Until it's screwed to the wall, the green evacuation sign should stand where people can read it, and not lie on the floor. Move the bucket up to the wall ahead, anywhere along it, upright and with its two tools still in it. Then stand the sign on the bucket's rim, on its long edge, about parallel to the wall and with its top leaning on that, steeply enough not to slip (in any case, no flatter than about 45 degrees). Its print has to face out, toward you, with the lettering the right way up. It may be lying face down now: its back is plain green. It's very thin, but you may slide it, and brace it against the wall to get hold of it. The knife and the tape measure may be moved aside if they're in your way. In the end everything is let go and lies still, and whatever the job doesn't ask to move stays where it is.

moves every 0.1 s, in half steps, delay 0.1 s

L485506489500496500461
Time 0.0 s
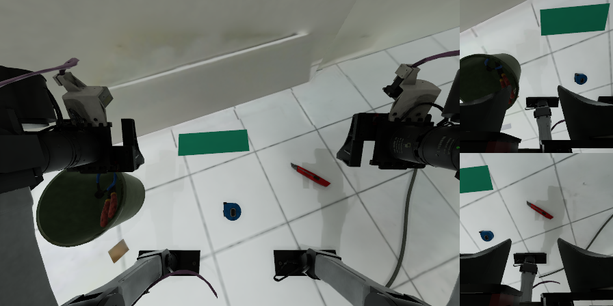C569 R574595287499586551600502499087 L437597285501588547600499501087

L469514480498490498461
L448520467500486498478
L438516458504484496500
L446510459506488496500
L448512459506490496500
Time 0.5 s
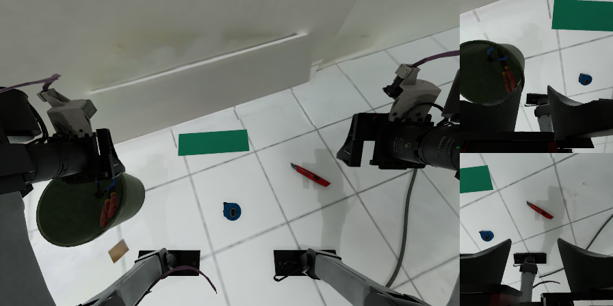C569 R574595287499586551600502499087 L425603277496590543599497516048

L446516461506490496500
L440518458506488496500
L462510472508494499500
L462510474508496499500
L456512469508494497500
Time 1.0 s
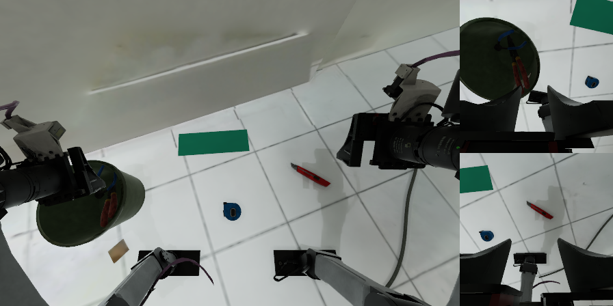C569 R574595287499586551600502499087 L414607270493590542596495526048

L442516460508488497500
L460510473508494499500
L459512475508496499500
L452516473510492499500
L440522464508488497500
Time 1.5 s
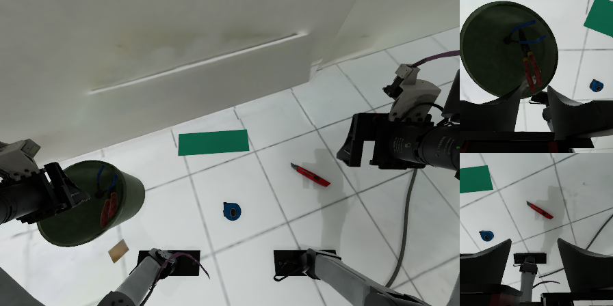C569 R574595287499586551600502499087 L402611261489590543592493538048

L457518477508494497500
L455520479508494497500
L449522475510492497500
L438526466508486497500
L455520477508492497500
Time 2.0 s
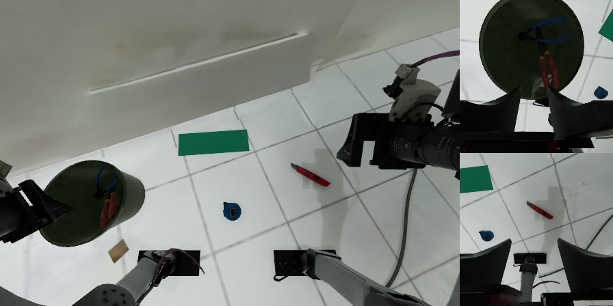C569 R574595287499586551600502499087 L389616252485589543586490550048

L455520479508492499500
L447520475510490499500
L440526468510486499500
L453522475508490497500
L463518482510494499500
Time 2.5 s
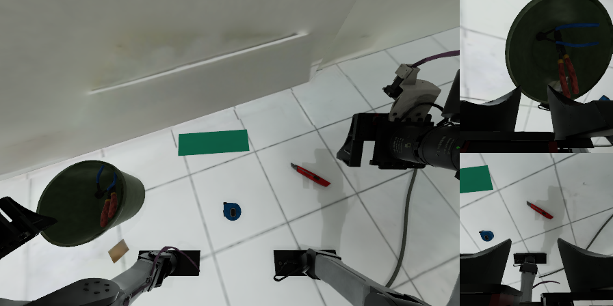C569 R574595287499586551600502499087 L379621246481588543580489559048

L465512486510494501500
L465510488510494501500
L471510490508496499500
L474508492508496500500
L476502495508498502500
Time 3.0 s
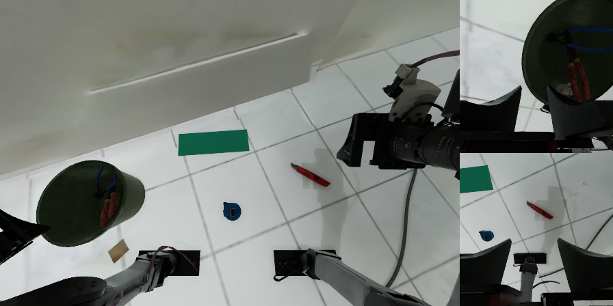C569 R574595287499586551600502499087 L373624242480588543576486563048

L478498497508498504500
L480500499508498502500
L478498499508498502500
L478500497508498502500
L482496499508498504500
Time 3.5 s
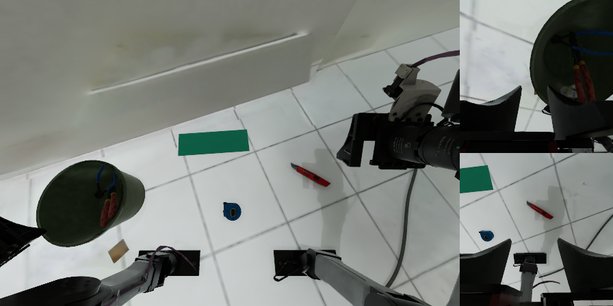C569 R574595287499586551600502499087 L371626240479588543574485566048

L486492503508500504500
L492490505508502502500
L492490505508502502500
L492490505508502502500
L492490505506502504500
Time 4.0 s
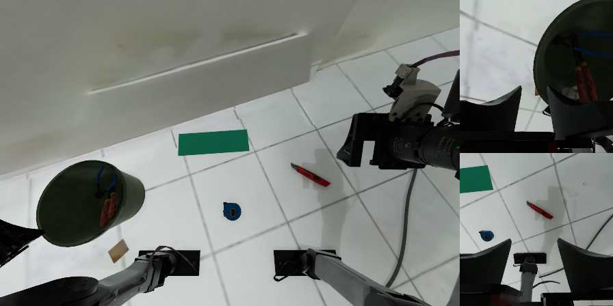C569 R574595287499586551600502499087 L370626239478587544574485566048

L492490505506502504500
L494490504
L494492502
L494494502
L496496500
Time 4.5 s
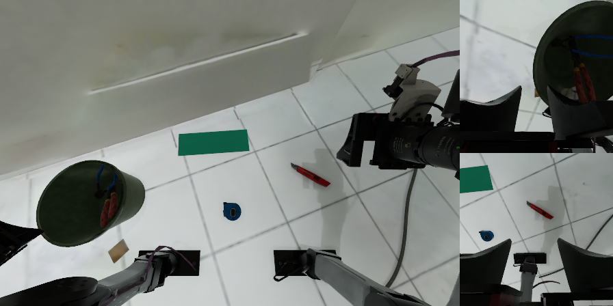C569 R574595287499586551600502499087 L369625240478585547574484565048

L498498500
hold
hold
L496516508
L491532517
L497544522
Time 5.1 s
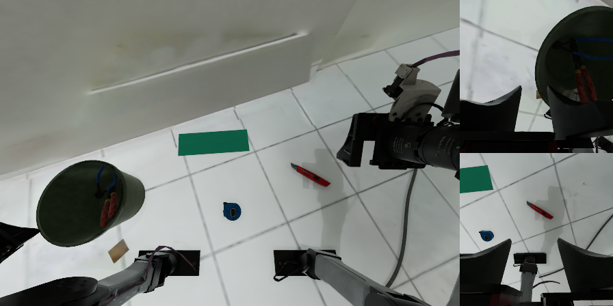C569 R574595287499586551600502499087 L365625241473584547575488565048

L509556523497498488500
L513552523497498486500
L515540515497498488500
L515536511497498490500
L513536511497498490500
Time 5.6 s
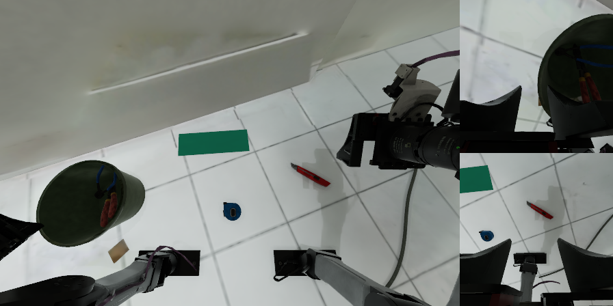C569 R574595287499586551600502499087 L364630244474583548576487564048

L515538513495498490500
L515540513495498490500
L515540513495498490500
L515538509495496490500
L518534507495496490500
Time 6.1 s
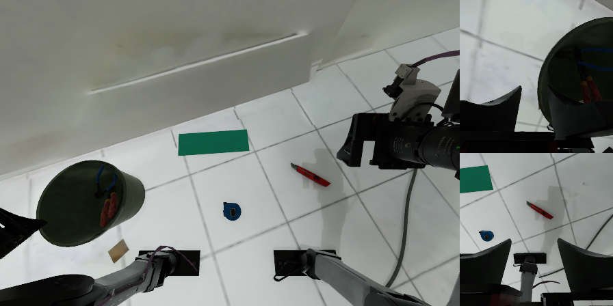C569 R574595287499586551600502499087 L363632246474583549576487564048

L518530503495496490500
L518526501495498490500
L518524501495498490500
L518526501495498490500
L518524501495498490500
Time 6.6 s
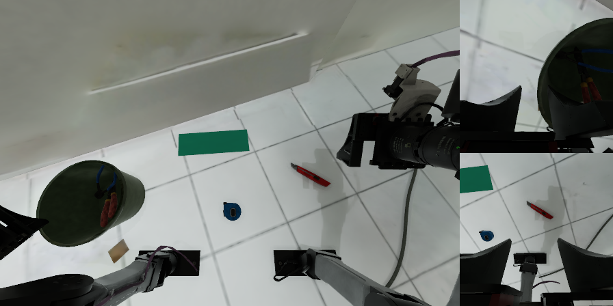C569 R574595287499586551600502499087 L363633246474584548575486564048

L516520501495498492500
L510512501496498494500
L506506498
L504504498
L504502500
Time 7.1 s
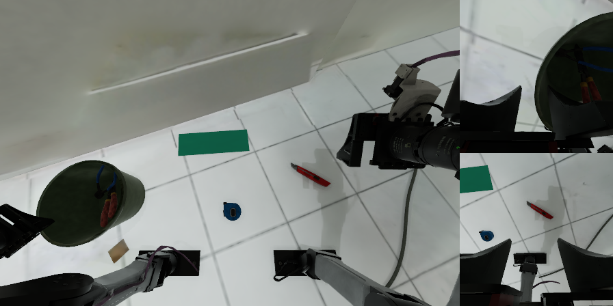C569 R574595287499586551600502499087 L365636246477586546574485565048

hold
hold
hold
hold
L500500500500500500460
L500500500500500500460
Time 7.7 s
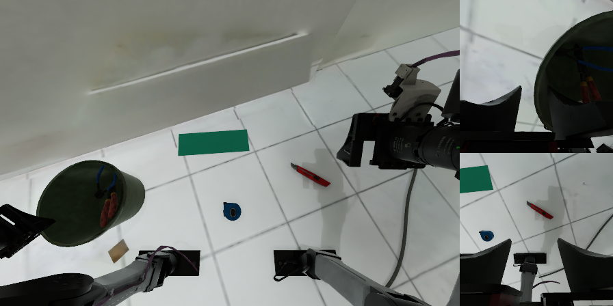C569 R574595287499586551600502499087 L365636246477586546574485565030

L500500500500500500471
L494500494498500504488
L494500494498500504489
L494500494498500504489
L494500494
L494500494
L500500506
L507500520
L517500547
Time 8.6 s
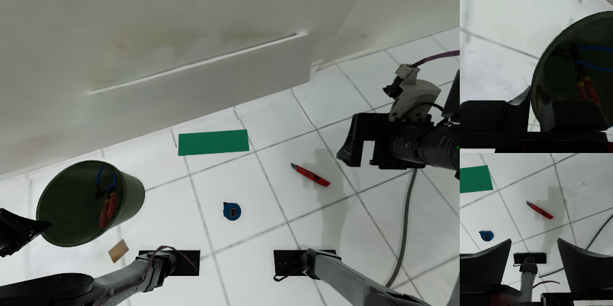C569 R574595287499586551600502499087 L366636248477586547575484565012

L530500570
L530500560
L530500562502496496490
L528500568502494496490
L524500564
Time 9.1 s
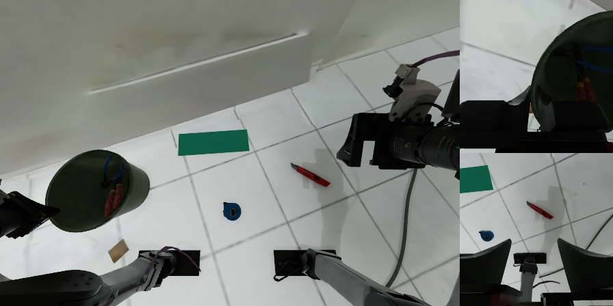C569 R574595287499586551600502499087 L369636259477586545576487564013

L516500571504496496490
L503498574504494498490
L496498560
L486500559504496498490
L478498557504494498490
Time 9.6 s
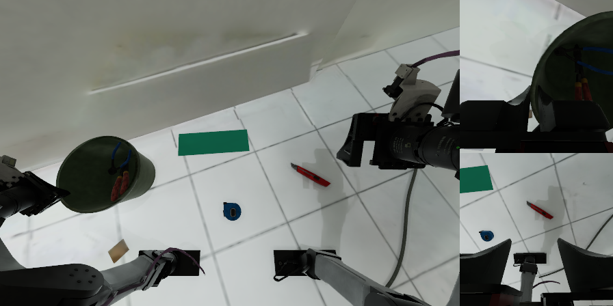C569 R574595287499586551600502499087 L372636272478586546576486564013

L479498549
L479500545502494500490
L477500541
L480500535
L480500533502494502490
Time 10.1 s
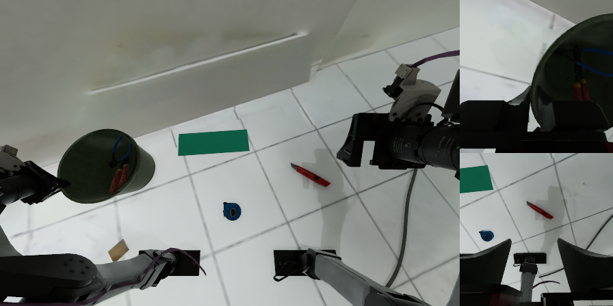C569 R574595287499586551600502499087 L370636278479586546576485563013

L480500531502494502490
L478500533
L480500527
L480500525
L478500527
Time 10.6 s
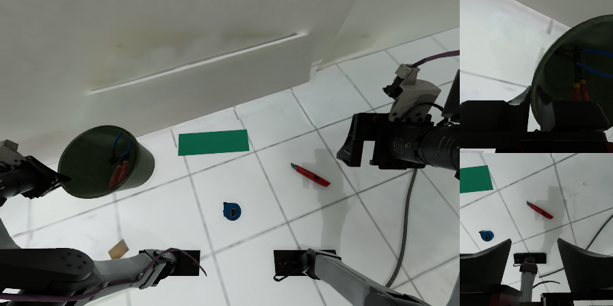C569 R574595287499586551600502499087 L369636281479586547576484564013

L478500529
L478500529
L481500523502494502490
L483500517
L483500515
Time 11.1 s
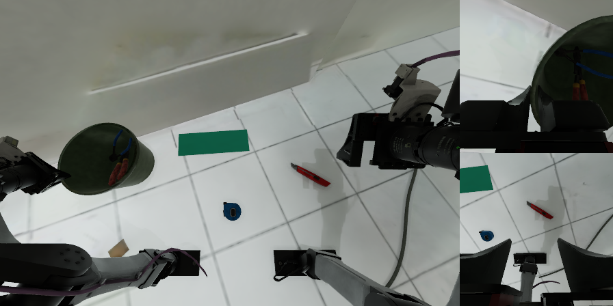C569 R574595287499586551600502499087 L368636283479586547576484563013

L483500513502494502490
L483500513502494502490
L483500513502494502490
L483500513502494502490
L483500513502494502490
R500500500500500500485 L492500507500498502530
R500500500500500500485 L500500500500500500530
R500500500500500500491 L502472494500500500523
L503442486
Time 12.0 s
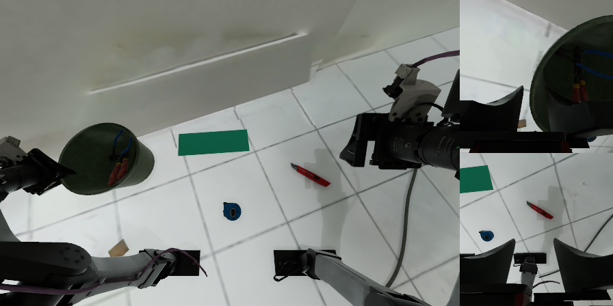C569 R574595287499586551600502499072 L370637283482587545575483564042

R492506503502504502500 L497410486503500508500
R483514509502506506500 L485388491509500515500
R475518510503510508500 L502386494511496511500
R469514508505514510500 L516388495512492507500
R476506502505512508500 L516408497512492507500
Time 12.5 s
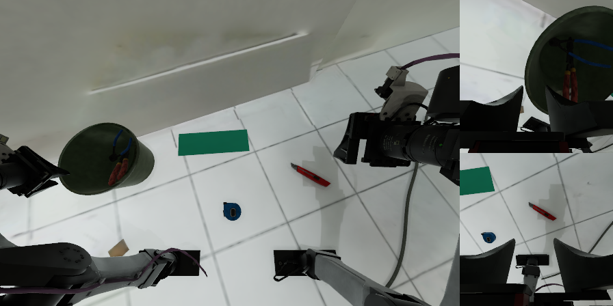C569 R571600290497586550600505497072 L374625280486590542574481565042

R472506504507516508500 L534426508514484503500
R467512508507518510500 L557442518514480499500
R461518510507520512500 L577452523512476493500
R461520510505522514500 L585466519511472487500
R461520512507522514500 L583476517509468485500
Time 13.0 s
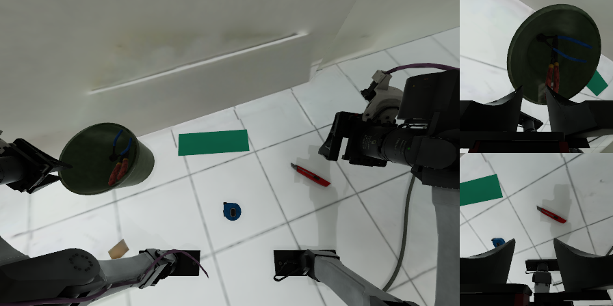C569 R565604293496585553599512489072 L386618284486588545566474570042

R461520512507522516500 L583482517507464482500
R474510504505518512500 L555480511507472490500
R476510504505518512500 L551478511506470492500
R471512510507520512500 L559480512507470490500
R463518510507520514500 L573480517509468489500
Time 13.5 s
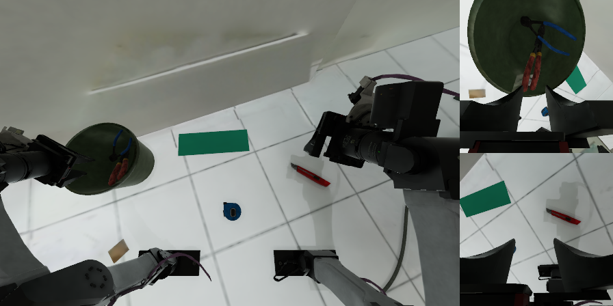C569 R557610296493583555596521479072 L404618288492590543550466580042

R474510504505516510500 L551478513508474493500
R476510504505518512500 L549478513508470493500
R471510510507518512500 L555482515509468491500
R465516512507520514500 L571484520509466489500
R476510506503516512500 L549480515508472493500
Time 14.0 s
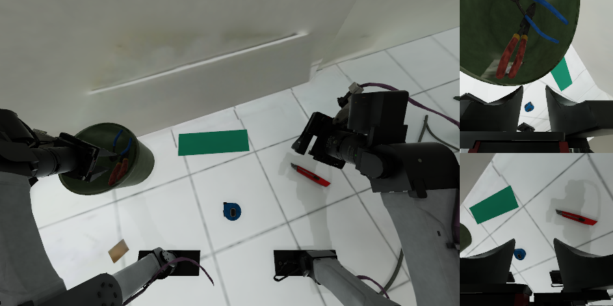C569 R551615299492581557592528473072 L417618291494590543536462585042

R478510507503518512500 L547480515508470493500
R473510512507518512500 L553482517509468491500
R465518514505518514500 L571484520509466489500
R476512506503516512500 L547480515508470493500
R475510508505516512500 L545484515508468493500
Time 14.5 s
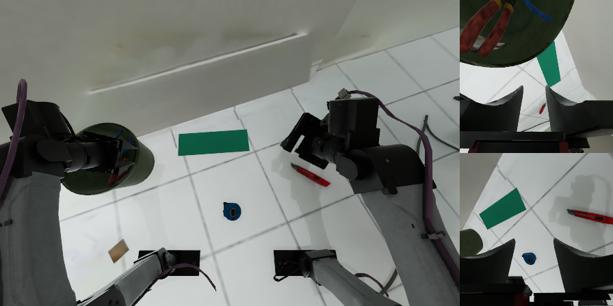C569 R545620301490580559586536465072 L432618295497591542519459589042

R471514512505518514500 L551488519509466491500
R465520514505518516500 L567490522509466489500
R477512509503516512500 L541486517508470493500
R477514509501516514500 L539494516509470491500
R473518514503516514500 L545500519509468491500
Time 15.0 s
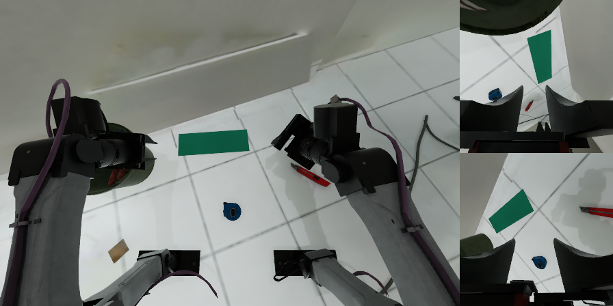C569 R539623304488578562580545460072 L446620299498591541504459591042

R465524516503518516500 L561506520507470488500
R463532516501518518500 L561514522505468488500
R463534518499520520500 L555524525503468488500
R467534516497520518500 L549530525501470488500
R465534516497520518500 L543544525497474490500
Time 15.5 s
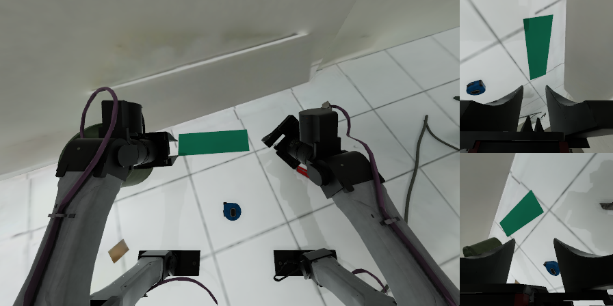C569 R532628307484575564571554455072 L460625302501591541490459591042

R463534518499520520500 L541556523495478492500
R465532516499518518500 L535556520494482494500
R465534516497518520500 L529560520494484494500
R463534518499518520500 L525564520494488496500
R467532516497518518500 L521562515492490498500
